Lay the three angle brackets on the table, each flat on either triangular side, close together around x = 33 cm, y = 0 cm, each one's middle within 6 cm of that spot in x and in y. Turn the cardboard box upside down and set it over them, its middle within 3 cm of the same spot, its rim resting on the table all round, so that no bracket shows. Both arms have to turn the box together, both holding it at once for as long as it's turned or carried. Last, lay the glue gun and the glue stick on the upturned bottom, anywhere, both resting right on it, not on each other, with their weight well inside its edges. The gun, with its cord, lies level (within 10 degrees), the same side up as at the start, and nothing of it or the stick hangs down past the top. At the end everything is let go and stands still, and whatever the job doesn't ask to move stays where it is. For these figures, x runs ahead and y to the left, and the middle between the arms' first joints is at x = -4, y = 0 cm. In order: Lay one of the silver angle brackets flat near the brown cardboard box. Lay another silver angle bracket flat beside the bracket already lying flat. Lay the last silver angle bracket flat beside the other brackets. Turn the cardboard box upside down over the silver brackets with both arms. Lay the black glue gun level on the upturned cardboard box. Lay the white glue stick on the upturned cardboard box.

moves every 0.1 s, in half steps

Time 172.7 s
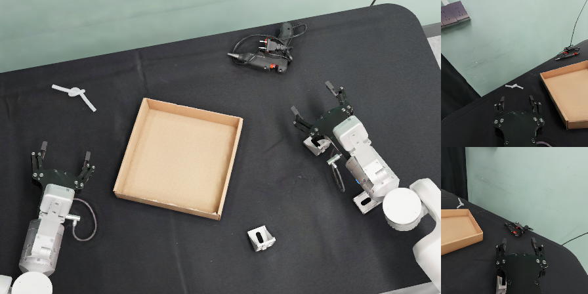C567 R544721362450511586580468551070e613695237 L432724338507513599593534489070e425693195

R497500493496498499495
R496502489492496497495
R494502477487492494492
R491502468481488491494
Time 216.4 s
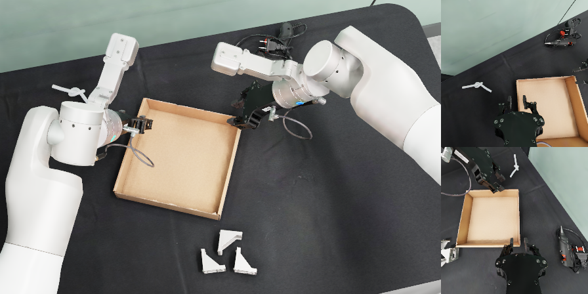C567 R508729358444582512522501598030e588649288 L460728356513585551597501475033e436676245

R498498512 L504500503
R499498506
hold
hold
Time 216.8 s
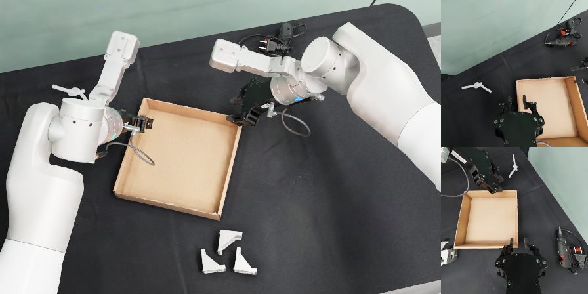C567 R507729359444582512522500598030e585649288 L461728356513586550597500475033e437675246

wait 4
R498506500 L504506503
R494514501 L505514505
R488526500 L509524510500502500495
R486532498 L506528513500502500495
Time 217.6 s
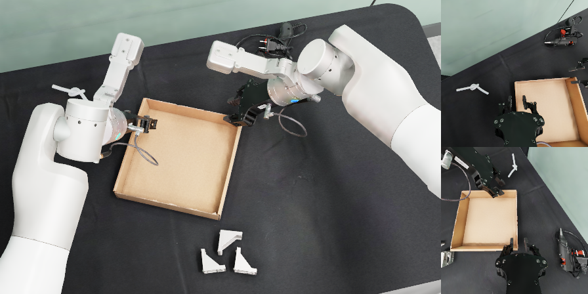C567 R506731360444582513522500598030e583651288 L462732357514586550597499474030e438675247

R488530496 L504524511
R492526497498502498495 L503518509
R494520499500502500495 L503516509
R492518499 L501514508e499488508
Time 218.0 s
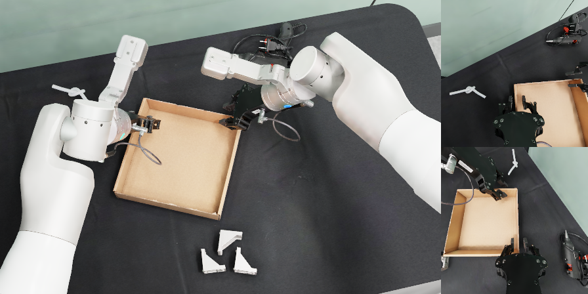C567 R504735360444582513522500597027e580653288 L464736359514586550597499474029e440674249

R494518499 L499514508e499488508
R492514499 L493510507
R494512499 L497510506
R494514499 L501510506
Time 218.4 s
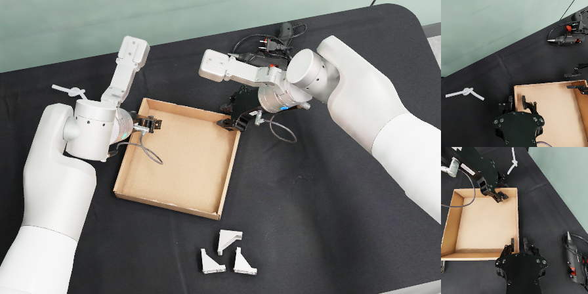C567 R503737360444582513523500597026e577655287 L463738360514586550597499474029e440672250

R496512497498500498474 L499506504500500500471
R498508498498500498474 L498502502500500500471
R500504498498500500485 L498498502502500502483
L500500502502500502495
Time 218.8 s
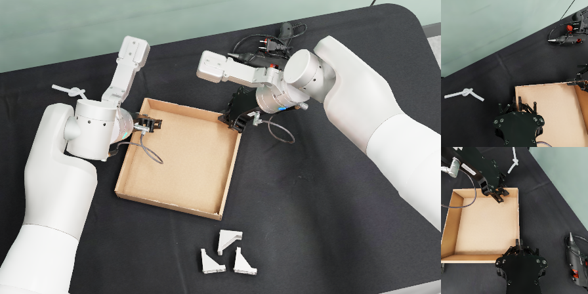C567 R502738360444582512522500598002e575655287 L463738361514586550597500474006e441672250

R502504500 L500500502500500500494
R502504500 L498502500500500500494
hold
hold
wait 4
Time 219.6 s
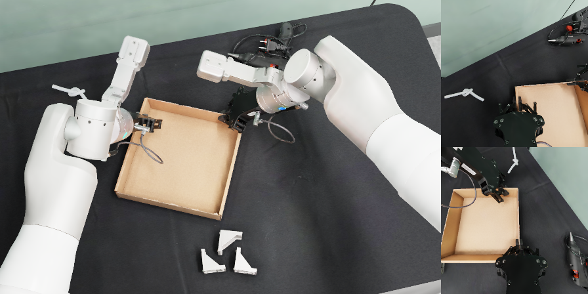C567 R502738360444582512522501598002e576655287 L463738361514586550597500474006e440673250

hold
R498488500506498499499 L496488497506498499494
R496472499512496498499 L493474495512496498494
R492446499521494495498 L491454490521492495494
R490428498530492493498 L490438488530490493494
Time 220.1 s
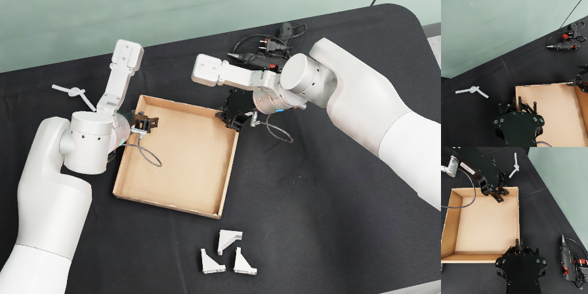C567 R500732360446581521520488597002e583651288 L462732360512579560598502478006e437678243

R493424495534488493498 L493440481534490491494
R496428489536486494499 L496448475536490492494
R501434482535488496499 L503456468534490493495
R504436478533488495499 L506458464534490493495e482536424
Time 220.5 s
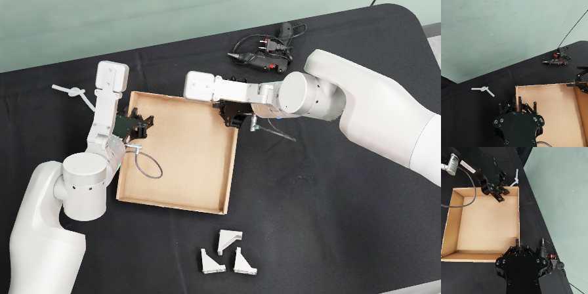C567 R500719358447576537511463592002e595644287 L461721355510560579599502486006e432688227

R508438475533488495499 L510458463535490496495e486532425
R511440473535488498499 L511460459535490498495
R514446466535488498499e558492479 L515466456533490497495
R516448464535488498499e557494477 L518468454533490495495
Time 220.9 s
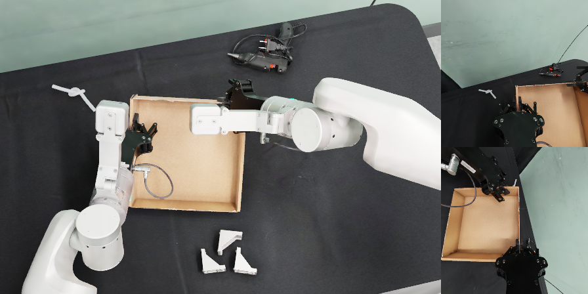C567 R502709354445567550503442582002e604640284 L464712349505540591600503493006e431694214

R517452460535488500499 L518470450535490498495
R519456457535488500499 L521474449533490499495
R524462453532490501499 L525480447533490499495
R524464453532490501499 L525480445533490499495
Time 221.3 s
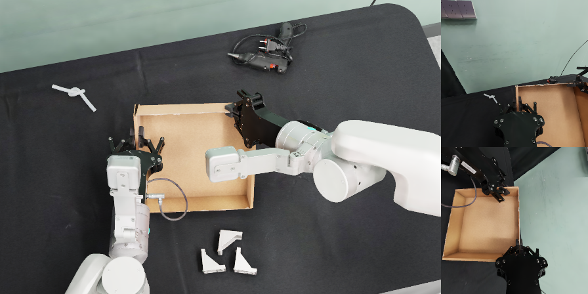C567 R505698344439550562497421561002e616639278 L468704338497511599600503503006e434698201

R523472449532490501499 L524490443532490501495
R523476447534490502499 L524492443532488501495
R523490447532490501499 L522506443530490503495
R520500453528492503499 L519512448526492502495
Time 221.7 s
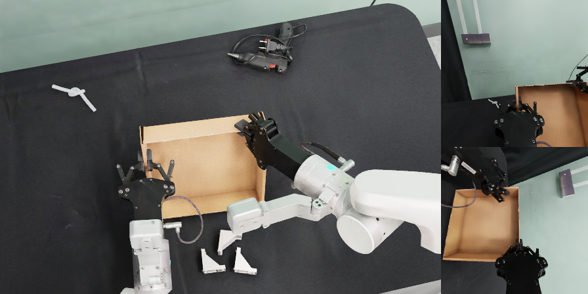C567 R509693334433532567495408539002e623640273 L472700326489485598599504511006e438700194

R514506466518494503499 L512516465516494501495
R511506473514496502499 L509514473514494500495
R508500475516496503499 L504508474514494502495
R508506477512496500499 L504512476510496502495
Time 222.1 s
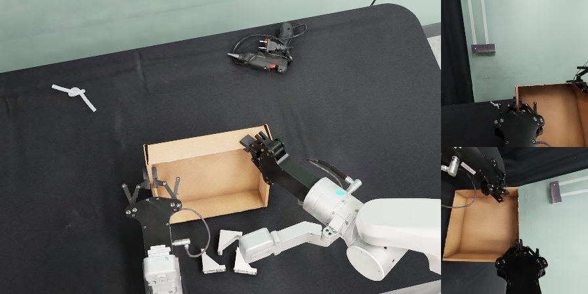C567 R510694328430522568496404527001e626643271 L474701320486474595599504515006e441702192

R505504481510498500499 L503510482510496502495
R505502485508498501499e508514491 L502508486508496501495
R505502493e508510491 L501508492
R505502493504500501499 L501508492504498501495
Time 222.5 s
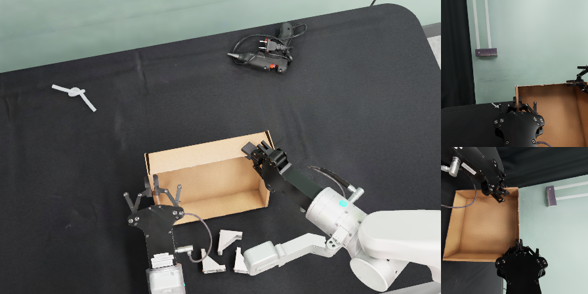C567 R511694326429517568496402521001e627644270 L474702317485468593598504518006e443702191

R504502488506498501499 L500508488506498501495
R506502487508498501499 L502508486506496501495
R506502491 L502508490
R505504497 L500508498
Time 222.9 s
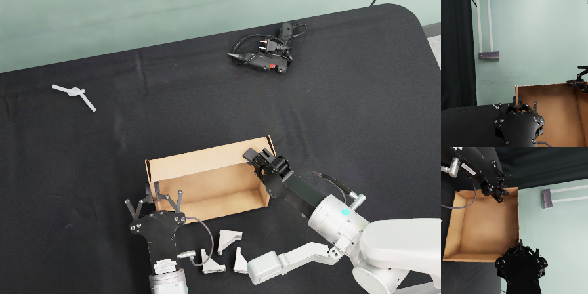C567 R511694324427514567497401517001e627645269 L475702315483464592598504519006e444703191

R502502500 L498506500
L498506500
L498506500
L498506502
L498506502
L498506502
L498506502
L498506502
L498506502
L500506502
L500504500
L500504500
L500504500
L498504500
L498504500
L500504500
L500504500
L500502500
R500500500 L500500500
L500500500500500500519
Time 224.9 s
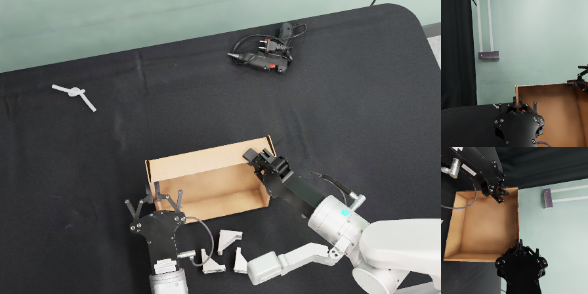C567 R511694323428514568497402517001e627645269 L475702315483464592598504520007e444703191

L500500500500500500519
L500500500500500500515
L502494498
L502494498
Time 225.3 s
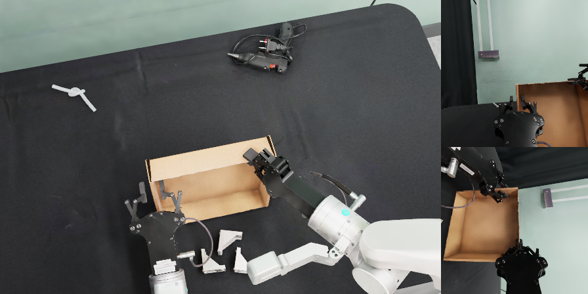C567 R511694323428514568497402517001e627645269 L474703315483465592598504520024e444703190

L502492498
L502492500
L506496491502504500500
L507498481500506502500
L508502465493514503508
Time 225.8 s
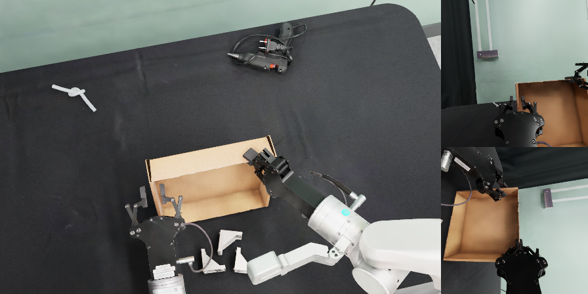C567 R511694324428514568497402517001e627645269 L475704313485466593598505518024e443702189

L510504455491520505508
L503498460488524508509
L496492473485528508505
L488484484485530508507
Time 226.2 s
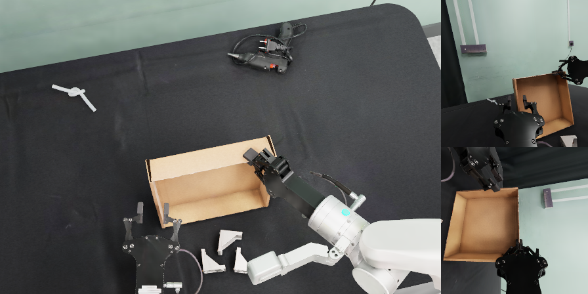C567 R511694324428514568497402517001e627645269 L476706306502476597600509500034e430695182

L486480489486530510505
L485476493486530512507
L485474495486530512505
L485472495486530510507
